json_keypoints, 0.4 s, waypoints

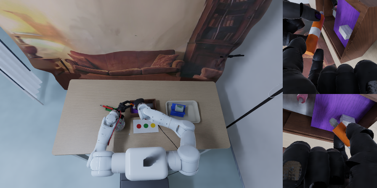R 508 47 113, -1 53 -85, -98 18 12, 18, tips 11 -134 186, 8 -161 188, -5 -135 119, 4 -134 105, 26 -135 103. L 520 94 141, 23 -96 18, 83 10 -54, 28, tips 15 132 192, 19 172 188, -2 143 106, 14 142 90, 39 133 86. Camera -103 27 1410, 50 -2 -87, -4 -100 0
{"right": {"points": [509.8, -16.9, 214.3, 526.8, 43.4, 110.3, 490.1, 50.0, 114.9], "thumb": [11.2, -134.2, 186.5], "index": [7.7, -161.1, 188.3], "middle": [-5.5, -135.5, 118.8], "ring": [4.1, -134.5, 104.9], "little": [25.6, -135.2, 102.7]}, "left": {"points": [492.6, 208.4, 118.7, 540.4, 96.1, 127.7, 500.4, 91.4, 153.7], "thumb": [15.2, 132.1, 192.2], "index": [18.6, 171.9, 188.3], "middle": [-1.5, 142.6, 105.9], "ring": [14.1, 142.4, 90.0], "little": [39.4, 133.2, 85.9]}}

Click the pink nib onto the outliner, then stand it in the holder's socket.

{"right": {"points": [509.6, -16.8, 214.4, 519.0, 44.9, 111.4, 497.7, 48.8, 114.1], "thumb": [11.2, -134.1, 186.5], "index": [7.7, -161.3, 188.4], "middle": [-5.6, -135.5, 118.7]}, "left": {"points": [492.5, 197.0, 117.7, 540.1, 84.6, 126.6, 500.3, 79.9, 152.5], "thumb": [15.5, 132.4, 192.0], "index": [18.9, 171.3, 188.0]}}
